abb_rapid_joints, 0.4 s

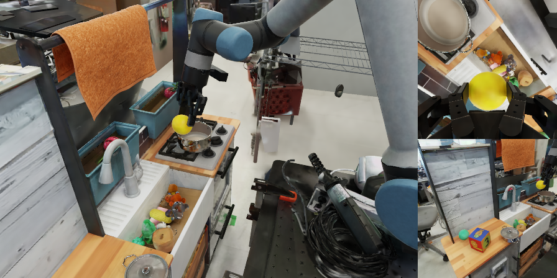R joints -216 -58 100 -131 -74 93, 620 -195 218, 16 23 -96, -78 62 2, 53. Camera 276 515 664, 30 -78 -56, -93 -36 0
MoveAbsJ [-215.6,-58.5,99.6,-131.0,-73.8,93.0], vmax, fine, tool0;
g_MoveTo 53.4;

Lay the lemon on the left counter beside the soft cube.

MoveAbsJ [-202.5,-54.4,101.3,-141.9,-79.2,119.9], vmax, fine, tool0;
g_MoveTo 13.5;
